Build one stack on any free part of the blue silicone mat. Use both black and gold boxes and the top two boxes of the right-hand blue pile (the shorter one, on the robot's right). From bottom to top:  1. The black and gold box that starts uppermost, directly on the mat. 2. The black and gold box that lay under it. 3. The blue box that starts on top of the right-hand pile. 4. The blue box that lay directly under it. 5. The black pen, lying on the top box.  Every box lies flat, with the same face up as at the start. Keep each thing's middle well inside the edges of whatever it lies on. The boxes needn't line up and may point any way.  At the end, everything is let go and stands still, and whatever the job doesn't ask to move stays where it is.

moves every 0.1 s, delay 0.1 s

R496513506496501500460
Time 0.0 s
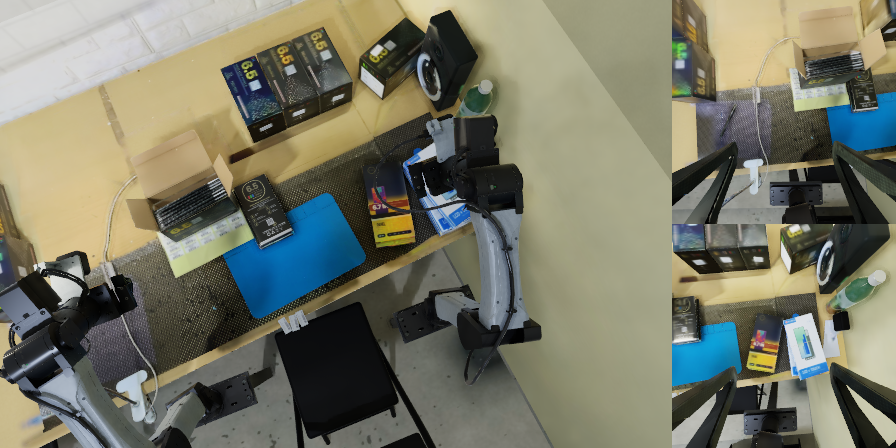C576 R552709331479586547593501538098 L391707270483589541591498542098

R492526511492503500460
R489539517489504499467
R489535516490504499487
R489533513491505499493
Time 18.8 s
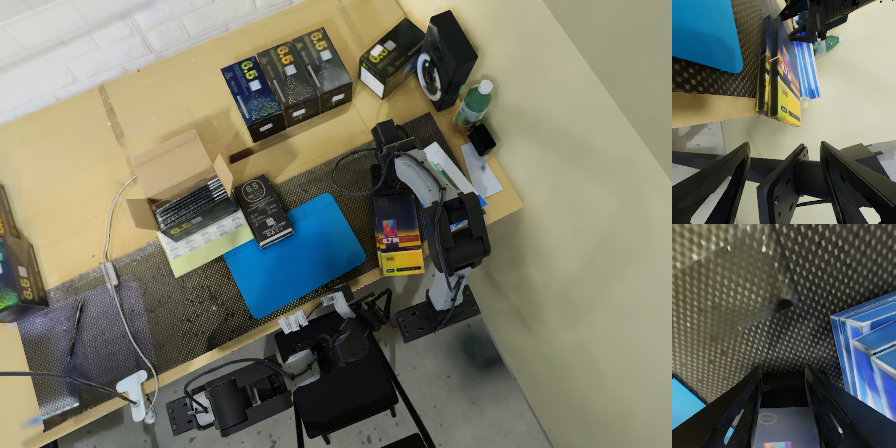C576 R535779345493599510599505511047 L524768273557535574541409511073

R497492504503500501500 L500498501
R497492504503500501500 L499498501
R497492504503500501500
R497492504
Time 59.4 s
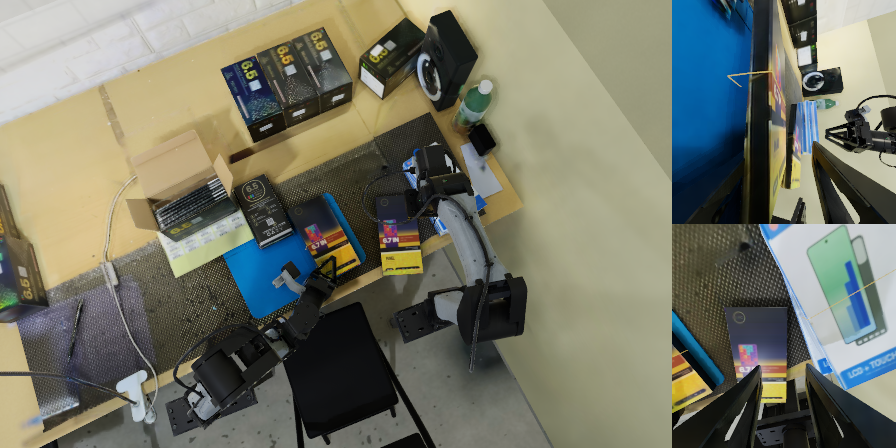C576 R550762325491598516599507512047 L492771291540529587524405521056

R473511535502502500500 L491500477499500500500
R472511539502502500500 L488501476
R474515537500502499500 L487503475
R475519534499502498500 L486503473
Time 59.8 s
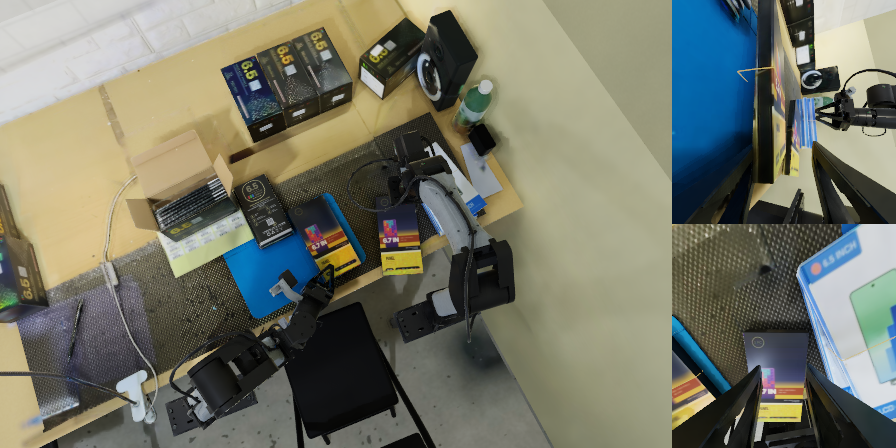C576 R542766336491598515599508512047 L490770285540528587523405520056

R481518527499502498500 L488503477
R487516519499502498500 L487501476497500503500
R493513514499502498500 L485501475495501506500
R496509508499502498500 L496497468495507507500
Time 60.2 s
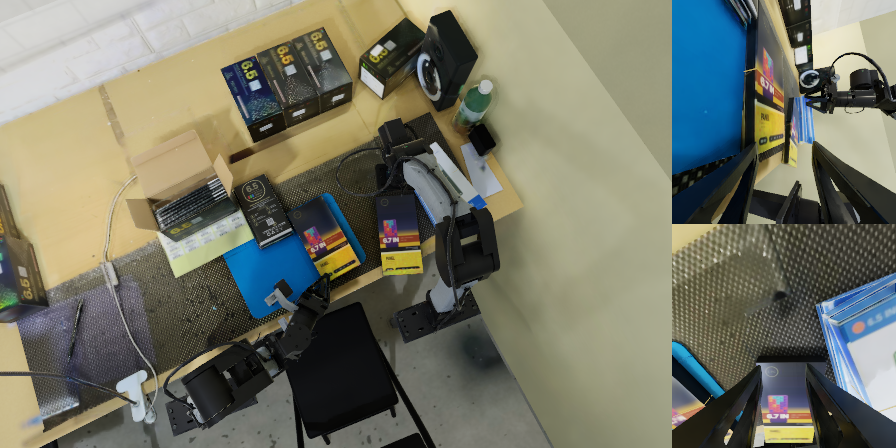C576 R537772343491599513599507510047 L488766279542525587521404518056

R497506503 L506501464495513510500
R498503500 L506514470494512512500
R498502500 L515527477493512515500
R498502500 L525533481494512516500
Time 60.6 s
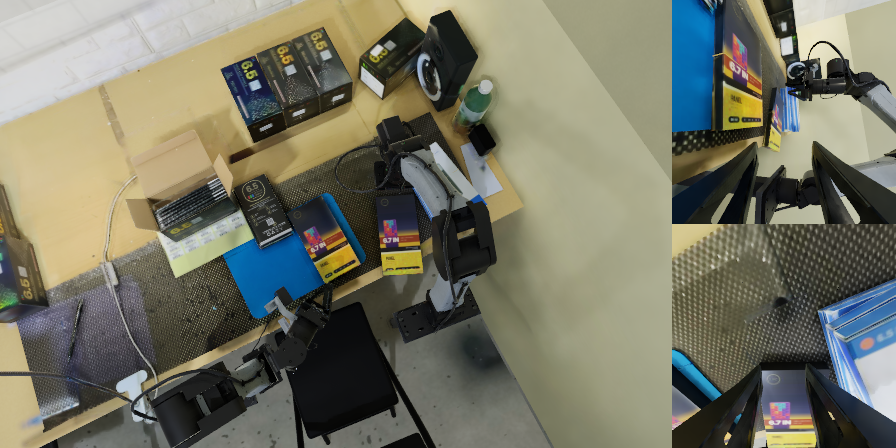C576 R536773344491599512599507509047 L491758274549522584519403514056

R498502500 L536531482495514515500
R498502499 L543532486496514514500
R499502499 L542535489496513514500
L543537490496512514500
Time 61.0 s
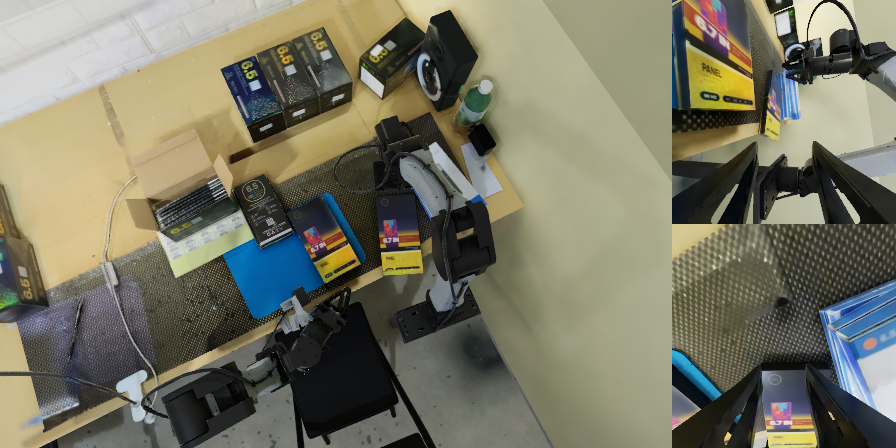C576 R536773344492599512599507509047 L505758273557522579523403511056

R501502500 L530535489495509513500
R501502500 L528537491495508513500
R501502500 L525539493495507513500
L526542495496506513500
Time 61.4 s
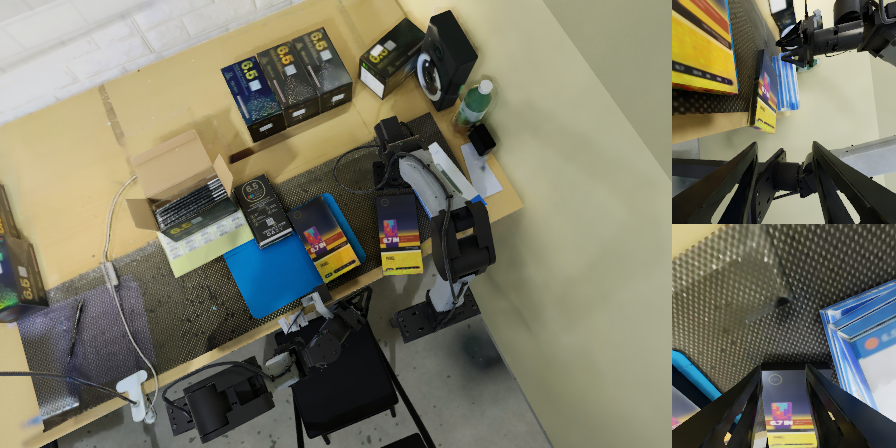C576 R536773344492599512599507509047 L516760274560522577524403509056

L523541493496506513500
L518539493496506512500
L514536493496505511500
L511536494496504511500
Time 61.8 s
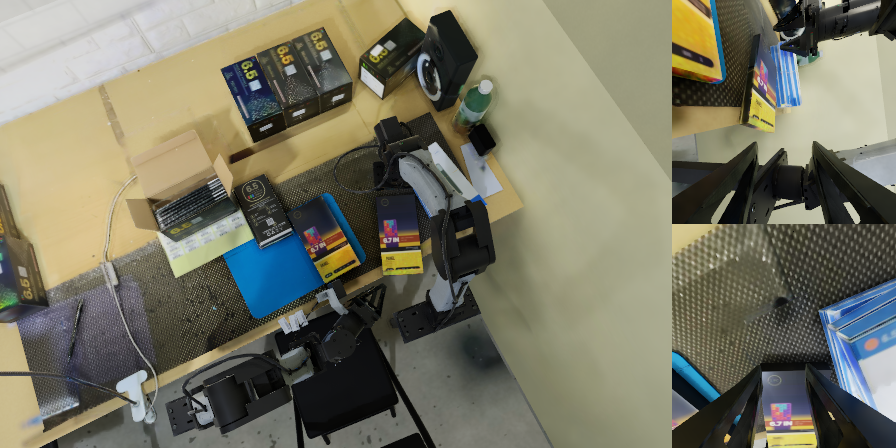C576 R536773344493599512599506509047 L523762276562522576524403508056

L506532493496503510500
L503527492497503509500
L501523492498503508500
L501520492498502507500
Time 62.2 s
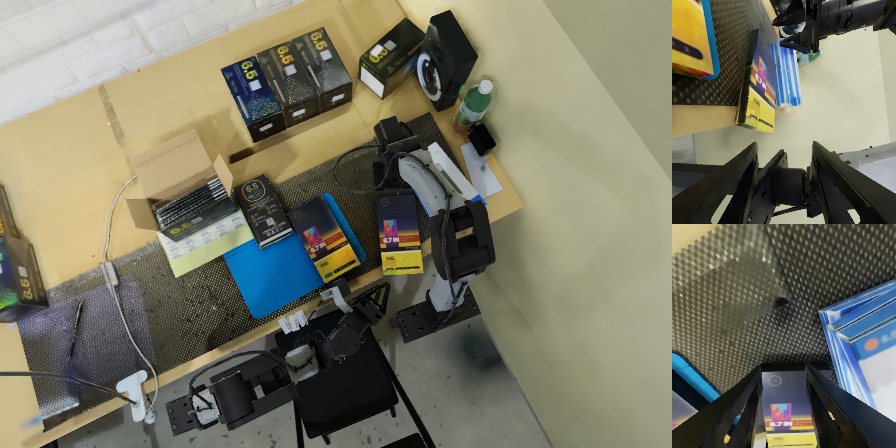C576 R536773344493599512599506509047 L524763276562521576524403508056

L501518493499502506500
L501518493499502506500
L501519493498502506500
L501520493498502507500
L501521493498502507500
L501521493498502507500
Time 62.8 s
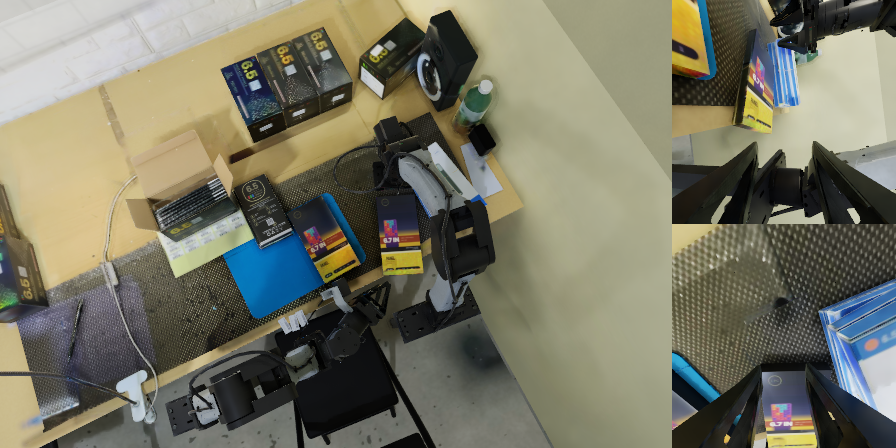C576 R536773344493599512599506509047 L525762277562520576523403507056

L501522492498502507500
L500522493498502507500
L500522493498502507500
L500523492498502508500
L500524492497502508500
L500524492497502508500
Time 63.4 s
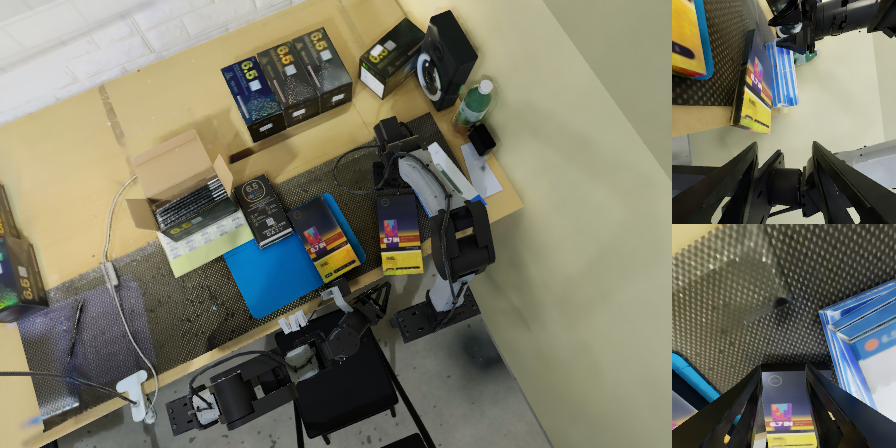C576 R536773344493599512599506509047 L525762276562519576522403507056

L500524492497502508500
L500524493497502508500
L500524492497502508500
L500523493498502508500
L499521494498502507500
L499521495498501507500
L499520495498501507500
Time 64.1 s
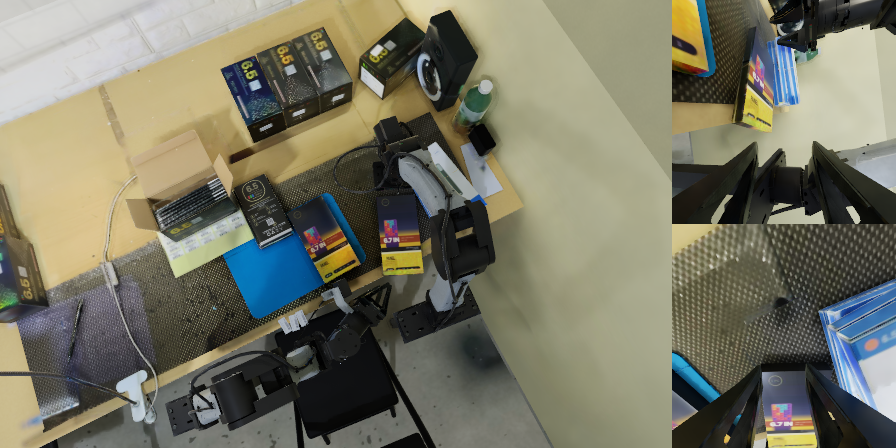C576 R536773344493599512599506509047 L525762276563520575523403507056

L499520495498501507500
L499519495498501507500
L499519495498501507500
L499519495498501507500
L499519495498501507500
L499519495498501507500
L498518496498501506500
L498514498498501505500
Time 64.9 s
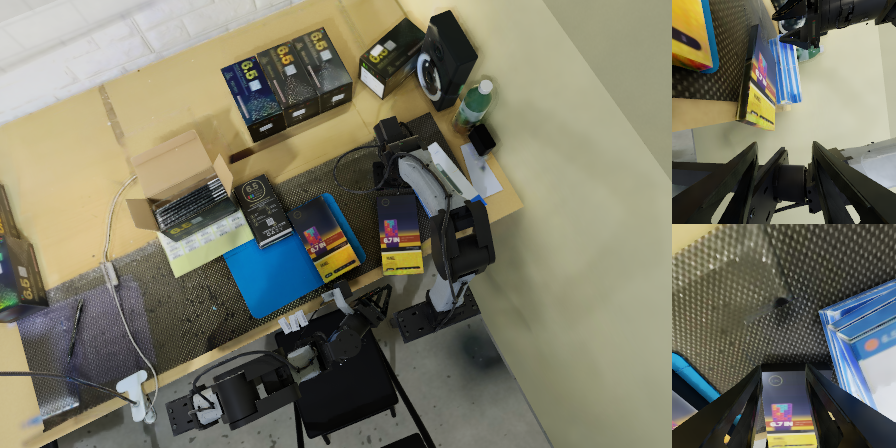C576 R536773344493599512599506509047 L525765275563523575526404507056

L498509499499500504500
L498506499499500503500
L498506499
L498506499
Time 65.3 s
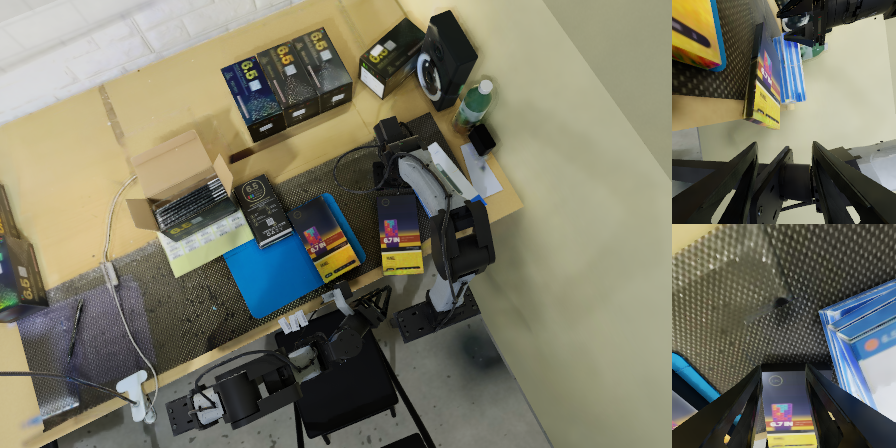C576 R536773344493599512599506509047 L525766275562524574527404508056

L498505499
L498505499
L498505499
L498505500
L498505499
L498505499
L498504500
L499504500
L499504499
L498504499
L499503500
L498504500
L498503500
L499503500
L499503500
L499503500
R502514495498500499500 L506511506499503503512
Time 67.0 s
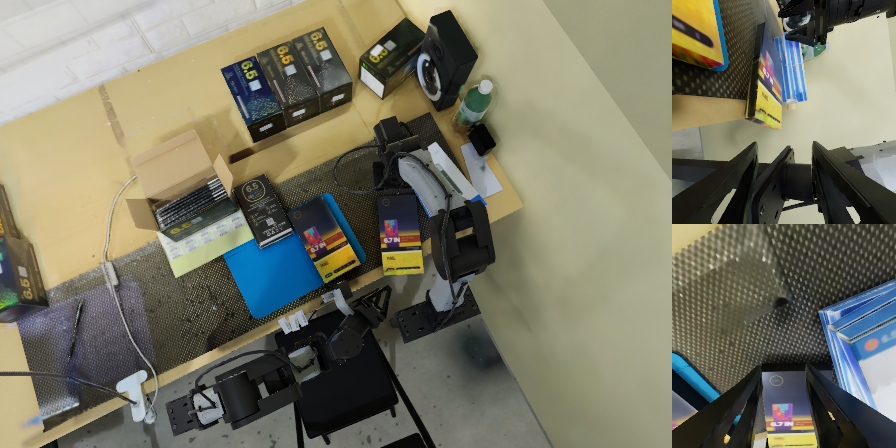C576 R536773344493599512599506509047 L525766275562524574528404508056

R504528490496501498500 L512519512498505504513
R504532492496501499500 L519524513497507504507
R501529498499501500500 L521525512496508504500
R499514504 L515517506497507503500
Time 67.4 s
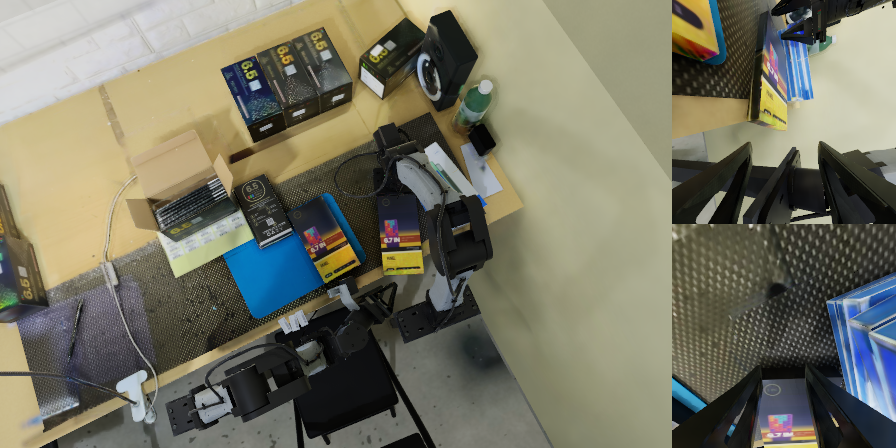C576 R537782341495600507600504509047 L530772278564527572531405509068

R498506509504501501500 L515516502497507502500
R498502508504501501500 L513516501498506502500
R498503506 L514516502498505501500
R499502504 L512513503499504499500
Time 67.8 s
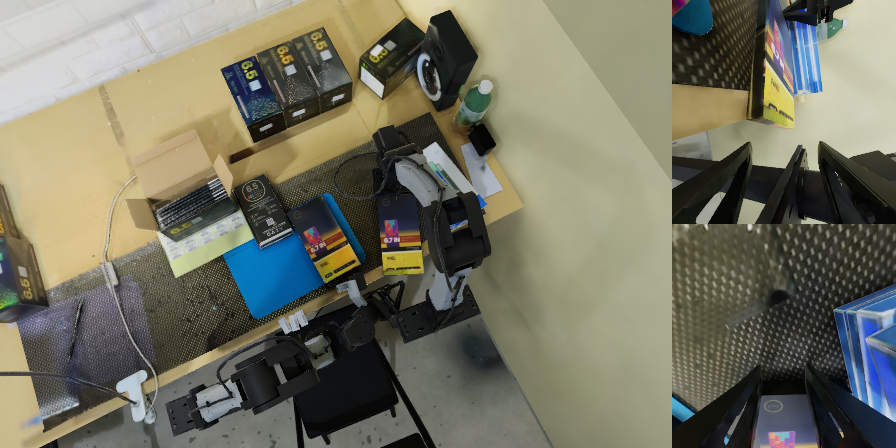C576 R536783344493599511599506509047 L535776279567530568533406509068

R500503501 L511508504500503497500
L509503505501503496500
L507501505501502496500
L506498505501502496500
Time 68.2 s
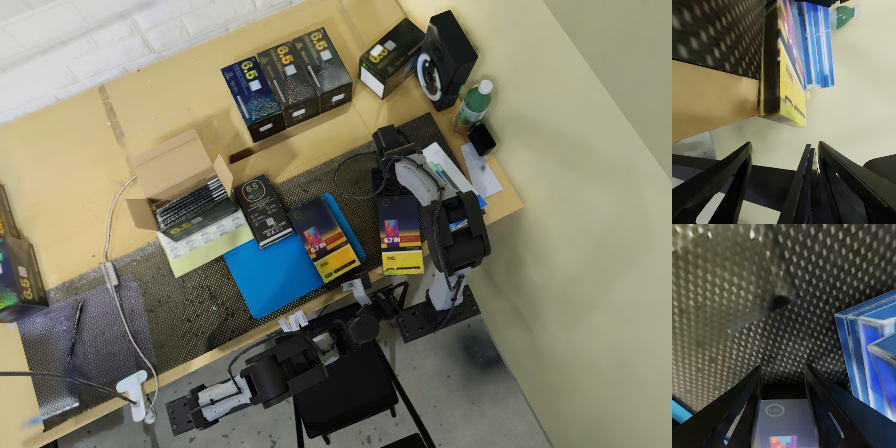C576 R536783344493599512599506508047 L537781280567531567534407509068

L503498505501501497500
L501500505501500498500
R501501499 L499500505
R501501499 L500498505
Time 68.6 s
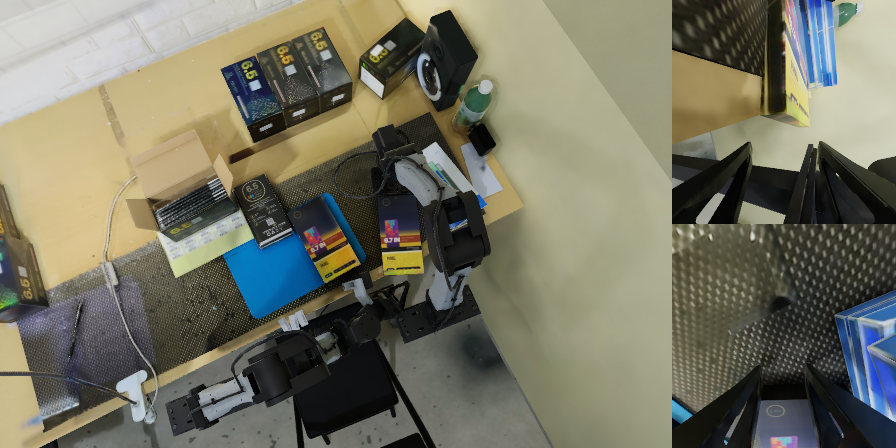C576 R536783344493599512600506508047 L538782280567532567535407509068

R502501499 L500496504
L501495505
L501495504
L501495504
L501495505
L501495505
L501495504
L501495504
L501495505
L501495505
L501495504
L501495504
L500495504
L501495504
L500495504
L500495505
L500495505
L501495504
L501495504
L500495504
R498495487497500501500 L500495505
R497490475495499502500 L500495504
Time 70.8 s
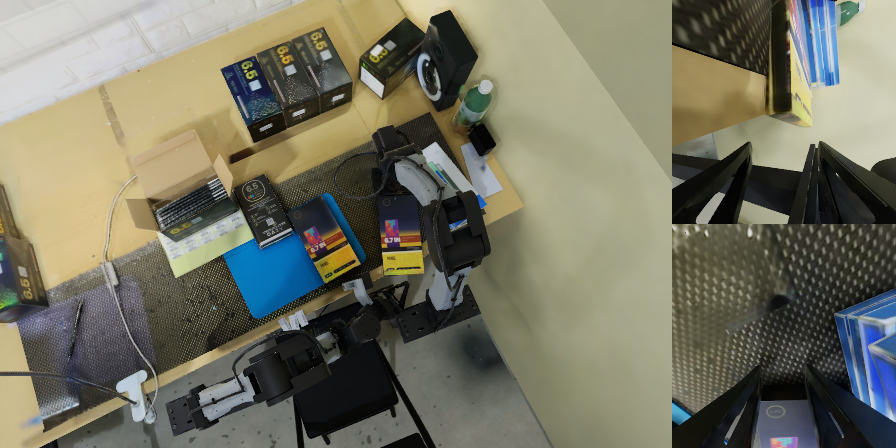C576 R536784344494599512600505508047 L538783280567532567535407509068

R496490470495499503500 L501495504
R493487468496498504500 L501495504
R494488467496499504500 L500495504
R495491467495500503500 L501495504
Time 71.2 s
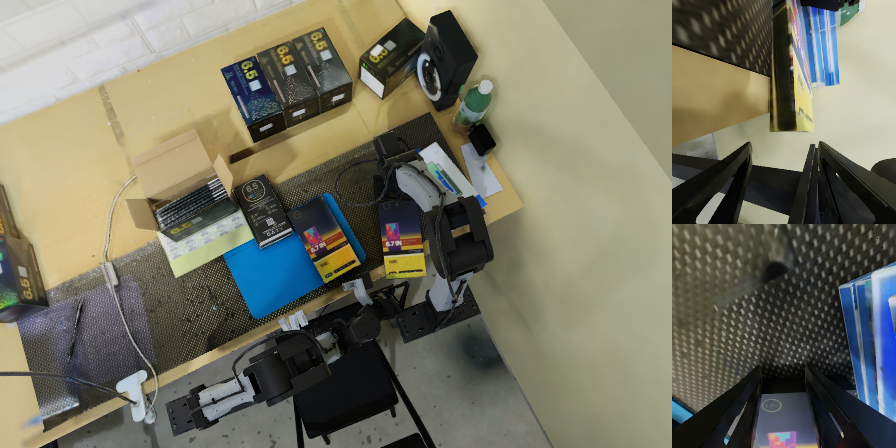C576 R537784337495599509599505509047 L538783280567532567535407509068

R498494469494501503500 L501495504
R498496472494502503500 L501495504
R499496475494502503500 L500495505
R498496478495502503500 L501495504
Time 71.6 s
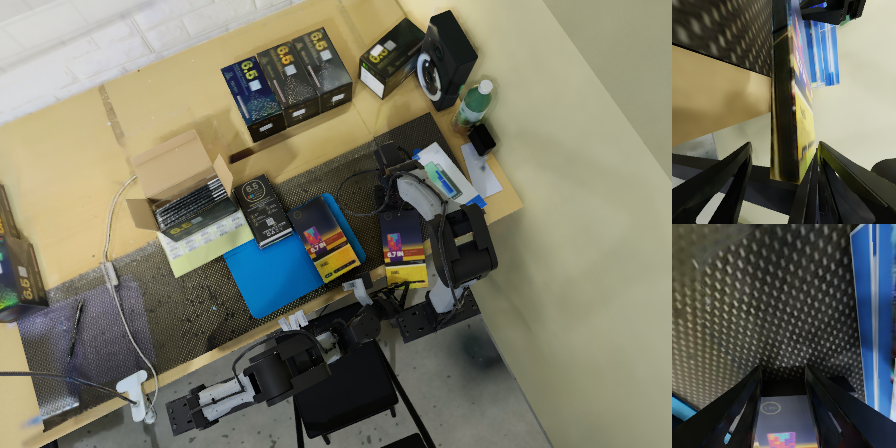C576 R539785330495600506600504508047 L538783280567532567535407509068

R498497480495501502500 L500495504
R497497482495501502500 L501496503
R497497487496501502500 L501496503
R497497491498500502500 L501496503
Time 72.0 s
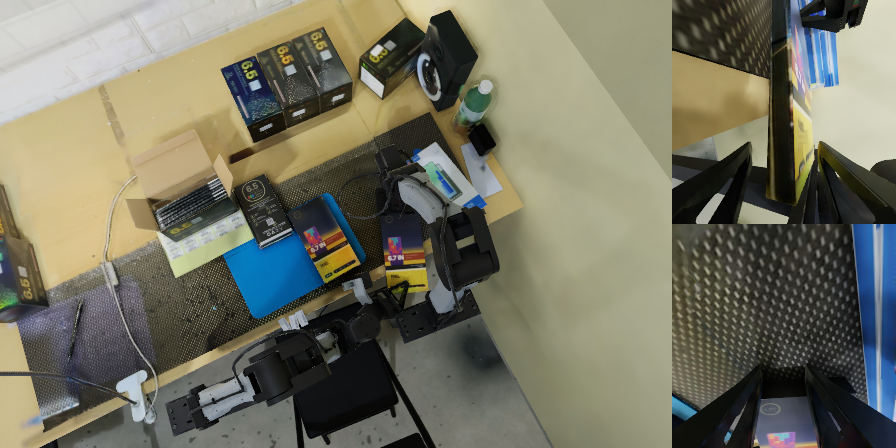C576 R539785329495600505600504507047 L538782280567532567535407509068

R497497494499500501500 L501496503
R497497494 L501496503
R496497494 L501496503
R496497494 L501497502
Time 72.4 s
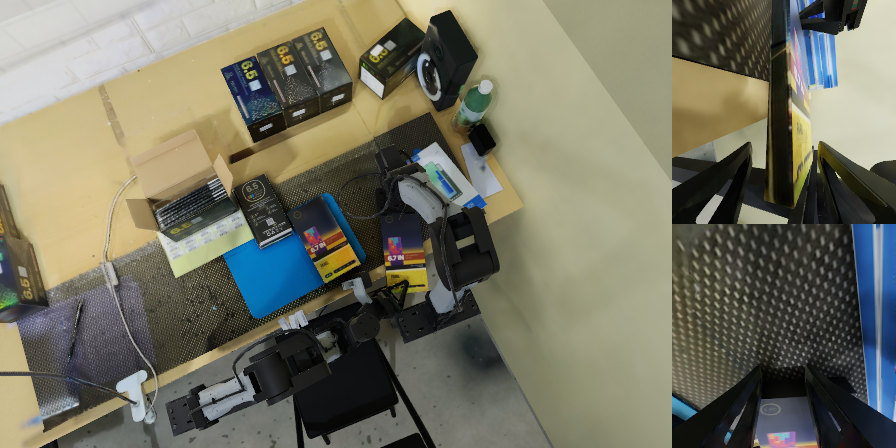C576 R539785329495600505600504507047 L537782281567530567534406509068

R496497494 L501497501
R496497494
R496497494
R496497494
R496497494
R496497494
R497497495
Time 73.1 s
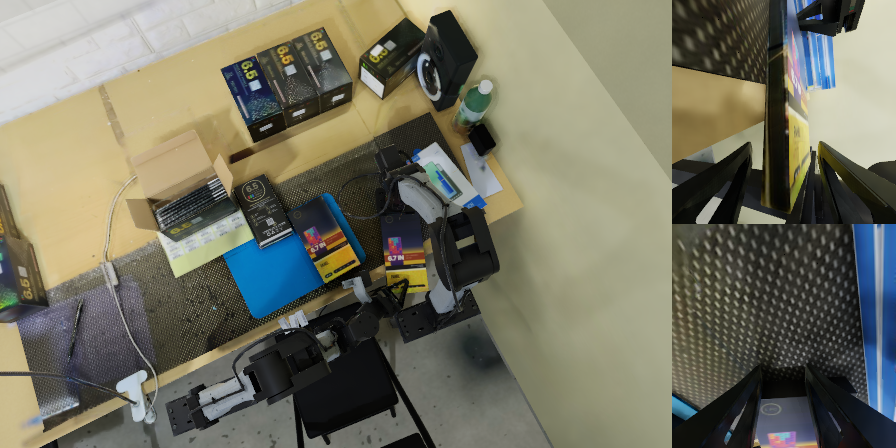C576 R539785329495600505600504507047 L538782281568530567533406508068

R498497496
R499497497
R499497497
R499497497
R499497497
R499497497
R500497498
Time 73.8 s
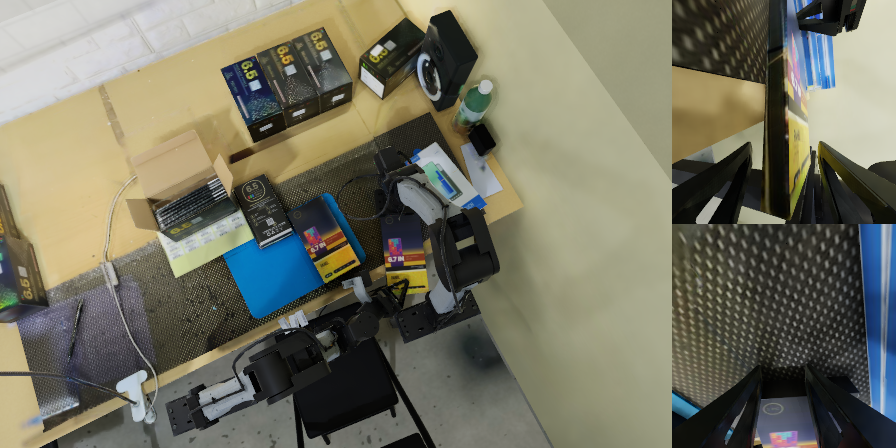C576 R538785328495600505600504507047 L538782281568530567533406508068

R500498499
hold
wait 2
R503495507499500500495 L501491501500500498495
R505491513497501499495 L501483502500500496495
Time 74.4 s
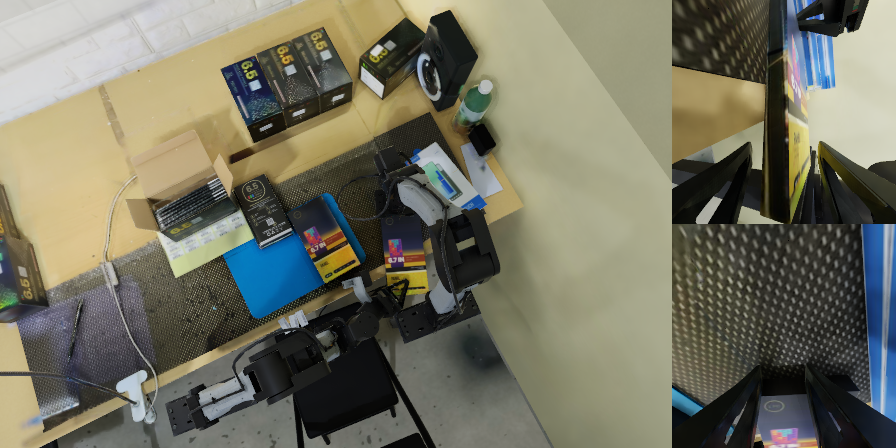C576 R538784328495600504600505507045 L538782281568530567533406508067

R506479522501500500492 L501483502500500497492
R504469530505498502492 L501484501501500497492
R505474525505497501492 L502484500501500497492
R510470522507495501492 L502484500501500497492
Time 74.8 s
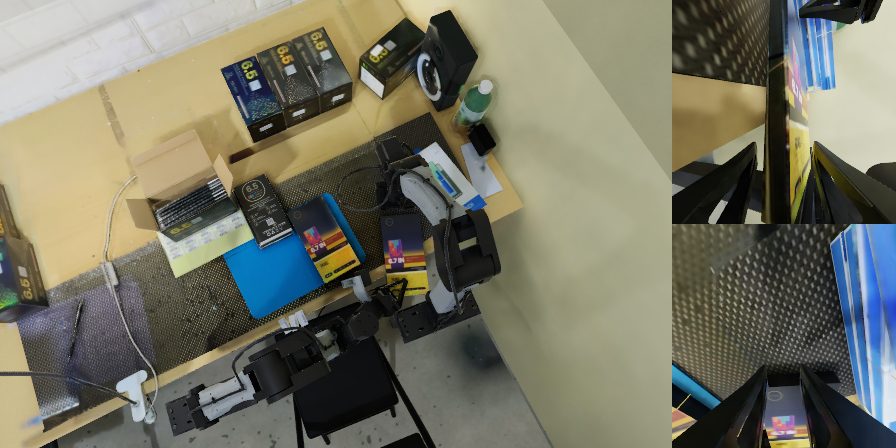C576 R539777333494600505600506507034 L537782282568530567533406508056

R515464522509493501492 L502484500501500497492
R518461523511492501492 L502484500501500497492
R522459524511490501492 L501479499500500498492
R526461522510487499492 L500476499500500499492
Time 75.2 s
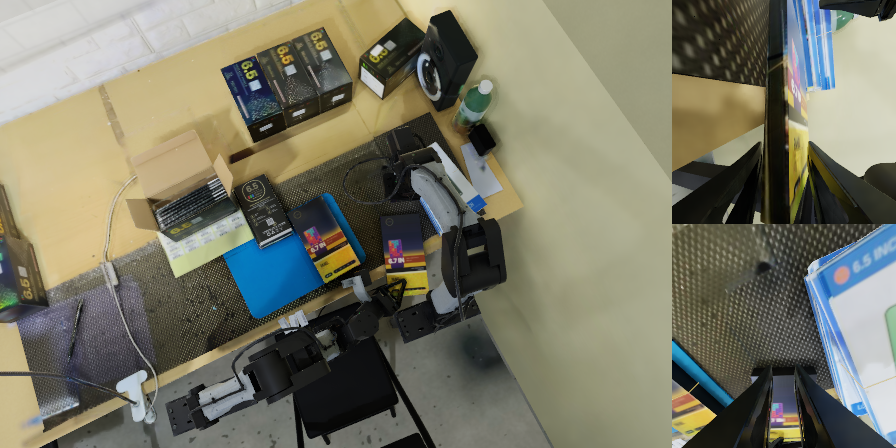C576 R543768336492599512599506512022 L538780282568529567532406508044

R529463520509487498492 L499478498499500501492
R532463520508485497492 L497489497498500503492
R534464520507484496493 L495498497498500504492
R535466520507484496495 L494503496497500504492
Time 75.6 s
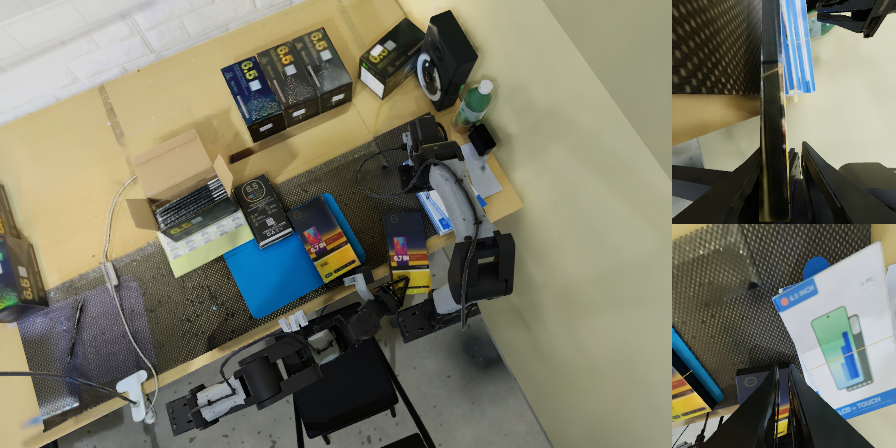C576 R553759340492598516597504522010 L539772282569526568529405506032

R538474521504482495495 L494502496498500504492
R541480522501481495495 L495498497498500503492
R538486522499482495500 L496496497498500502492
R540495522496482495500 L496495497498500502492
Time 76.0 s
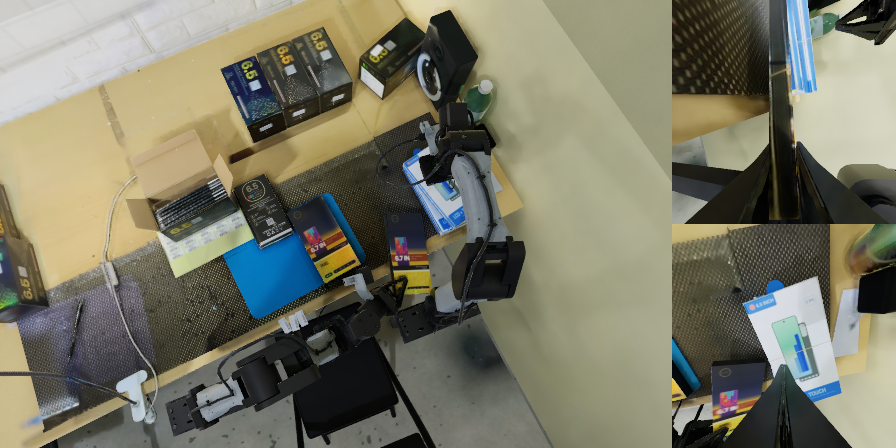C576 R565750345494598518594499534000 L538772282569527567531405507021

R541501520493481496500 L495495497498500502492
R541501520494482497500 L496494497499499502492
R542507516492482498500 L496491498499499501495
R538514509490483499500 L497489498499500500495
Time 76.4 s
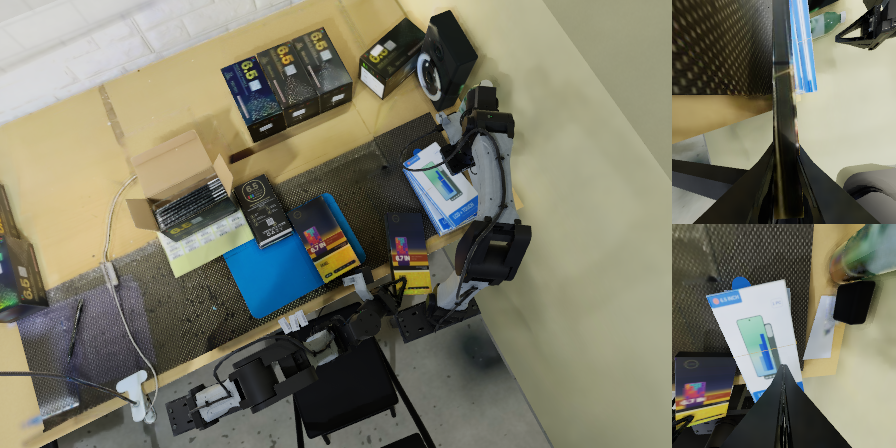C576 R577750350495599510589499546000 L538772282568529567533406508018

R530516506491485500500 L497489498499500500506
R519512503493487500500 L497488498
R511506503496489500500 L497488498
R508502508500492500500 L497487498
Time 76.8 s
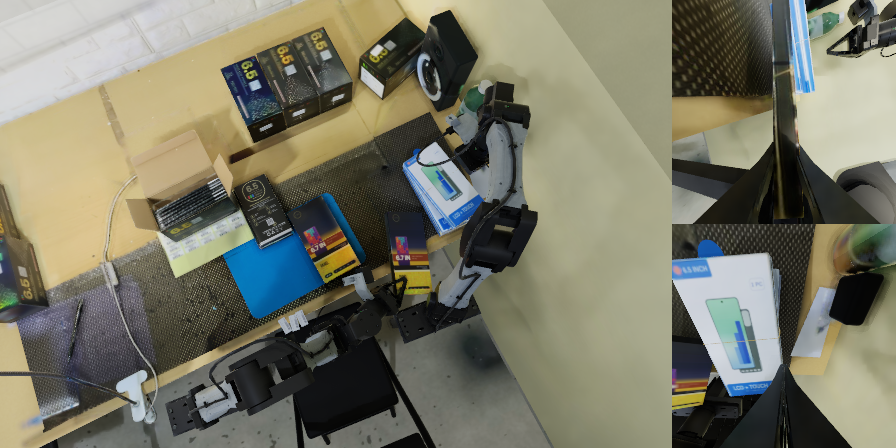C576 R583754350494600501583504556000 L538769282568530567533406508018

R509503512502496499500 L497487498
R508504512502498499500 L497488498
R508504512 L497490498
R508504512 L496487499500500498500
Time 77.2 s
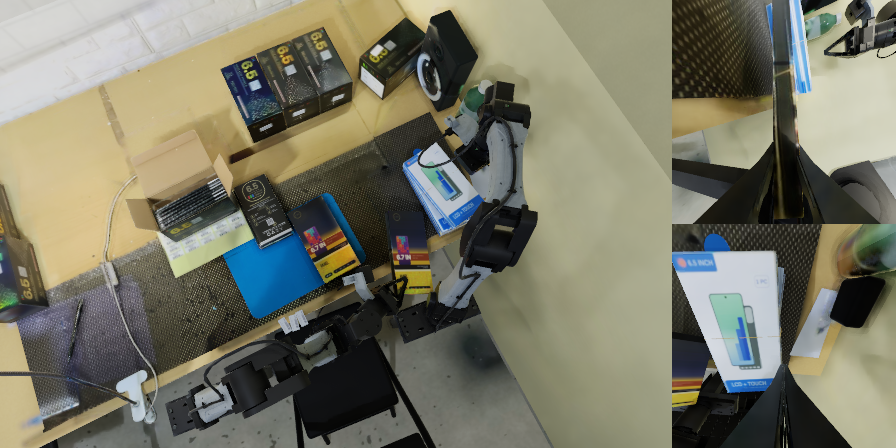C576 R583753350494600501581504558000 L538767282568530567533406508018

R508504512 L496484499500500497500
R508504512 L496483499500500496500
R508504511 L497485500500499497500
R507503508 L497489500
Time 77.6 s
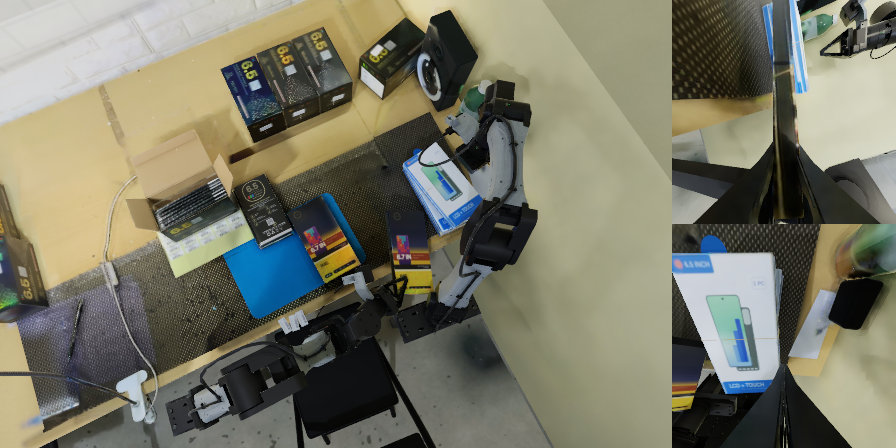C576 R584754351494600501581504558000 L538765282569528567532405508018

R504501506 L497496499
R503499505 L498500499499499500500
R502499505 L498503499
R502500505 L498505498499499501500
R502499505 L498508498498499502500
R502499505 L498510498
R502499505 L498510498
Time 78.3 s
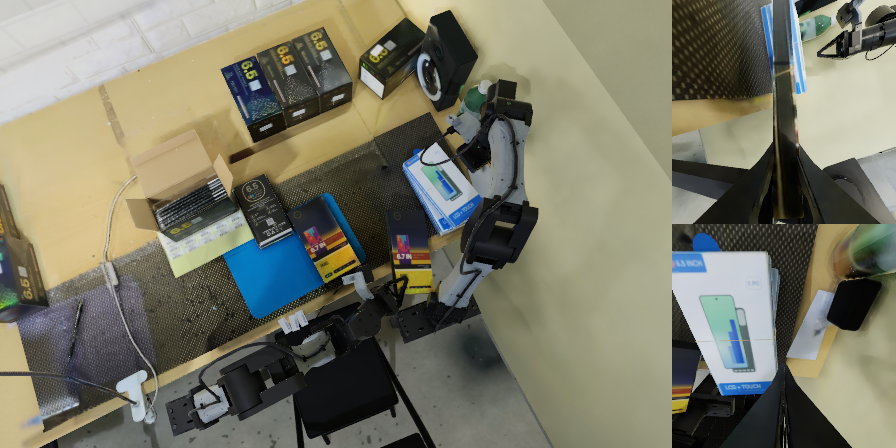C576 R584755351494600501581504559000 L538765282569529567532406508018

R502500505 L498509498
R502500505 L498508498
R502500504 L498508498
R502500504 L498509498
